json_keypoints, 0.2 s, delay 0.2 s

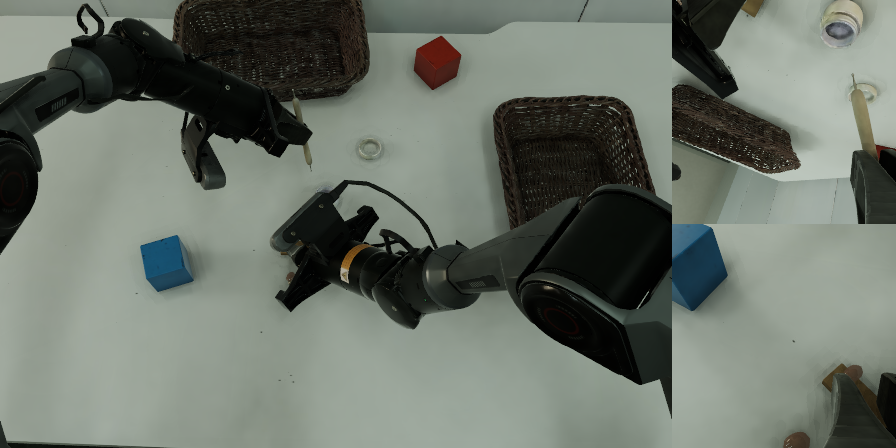R 324 79 39, 50 59 -63, 76 -65 0, 18. L 433 77 138, 11 -69 -72, 83 46 -31, 8. Camera 0 6 751, 45 3 -90, 2 -100 -3
{"right": {"points": [263.7, 7.8, 115.1, 309.2, 91.1, 39.3, 338.4, 66.3, 39.2]}, "left": {"points": [419.5, 159.4, 224.1, 444.5, 83.0, 133.9, 421.5, 70.3, 142.6]}}

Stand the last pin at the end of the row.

{"right": {"points": [267.2, 13.4, 101.4, 309.6, 98.0, 25.0, 340.5, 73.1, 24.8]}, "left": {"points": [419.6, 159.5, 224.1, 441.5, 81.4, 135.0, 424.9, 72.2, 141.2]}}
